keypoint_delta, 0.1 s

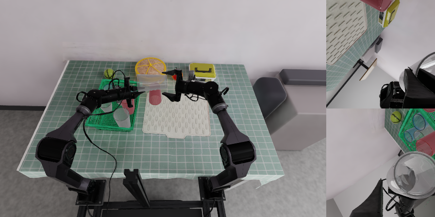R 26 605 548, -81 32 49, 2 85 -53, 94. L -88 653 547, 81 30 50, -7 -80 59, 11. Camera 926, 2 83 56, 100 -3 0

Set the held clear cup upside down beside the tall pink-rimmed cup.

R480508517500507499504500505 L500498500502506493501489505
